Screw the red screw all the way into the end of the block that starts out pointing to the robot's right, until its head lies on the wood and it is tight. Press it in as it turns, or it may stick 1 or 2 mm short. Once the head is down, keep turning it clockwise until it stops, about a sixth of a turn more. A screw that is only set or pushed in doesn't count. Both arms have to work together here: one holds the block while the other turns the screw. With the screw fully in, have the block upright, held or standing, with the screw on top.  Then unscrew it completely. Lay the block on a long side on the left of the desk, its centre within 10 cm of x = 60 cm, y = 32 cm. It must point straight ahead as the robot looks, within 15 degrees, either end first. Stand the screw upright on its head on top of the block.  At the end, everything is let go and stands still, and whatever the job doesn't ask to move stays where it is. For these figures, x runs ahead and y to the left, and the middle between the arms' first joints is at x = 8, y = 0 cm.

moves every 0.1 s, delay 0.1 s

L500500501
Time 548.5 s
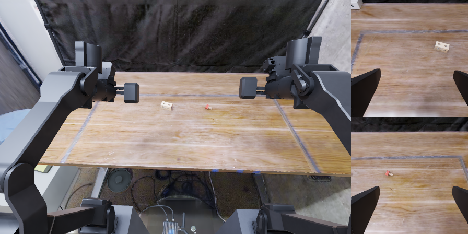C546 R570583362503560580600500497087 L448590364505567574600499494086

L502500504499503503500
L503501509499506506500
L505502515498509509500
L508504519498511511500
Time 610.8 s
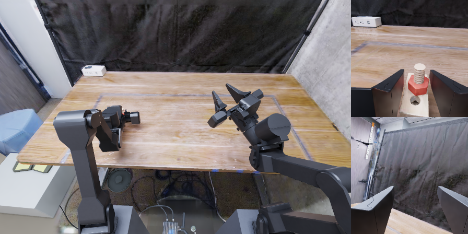C546 R534578358449463578586484549052 L431643400490522597599500510030

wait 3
L502490486500500500510
L503481472500500500510
L504477465500500500514
L503476465500500500508
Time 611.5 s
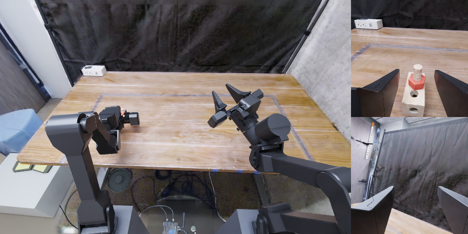C546 R534578358449463578586484549052 L432638393490522597599500510043

L504475465500500500515
L504476465500500500509
L502487479500500500505
L501496493
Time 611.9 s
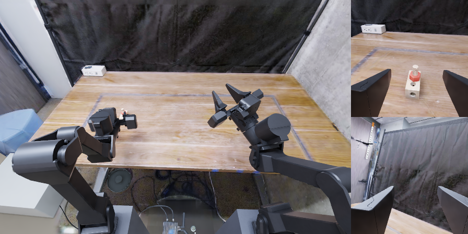C546 R534578358449463578586484549052 L433629380490522597599500510061

hold
hold
hold
hold
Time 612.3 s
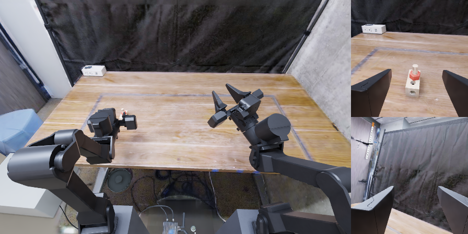C546 R534578358449463578586484549052 L433628379490522597599500510060

hold
hold
hold
hold
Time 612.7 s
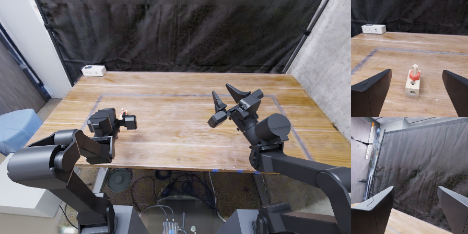C546 R534578358449463578586484549052 L433628379490522597600500510060

hold
hold
hold
hold
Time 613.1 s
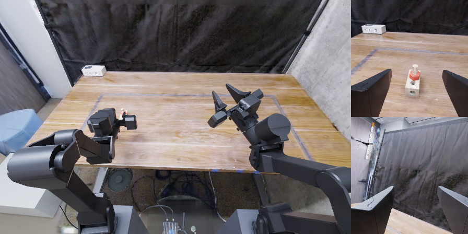C546 R534578358449463578586484549052 L433628379490522597600500510060

done
